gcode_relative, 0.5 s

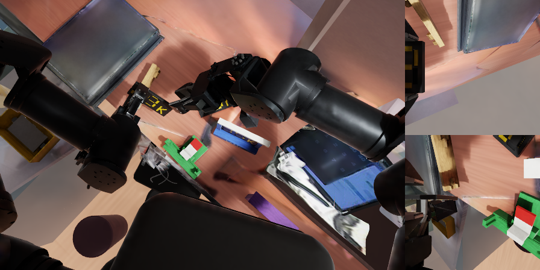R 353 154 169, -24 71 -66, -94 1 34, 35. L 343 263 147, 94 0 -35, 31 -49 82, 62. Camera 154 28 853, 19 6 -98, 31 -95 0

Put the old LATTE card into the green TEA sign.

T1 G91 G1 X0.1 Y4.6 Z-5.1 A0.0 B0.0 C0.0 S34.8
T2 G91 G1 X0.1 Y0.3 Z-0.1 A-0.2 B0.0 C0.1 S21.9
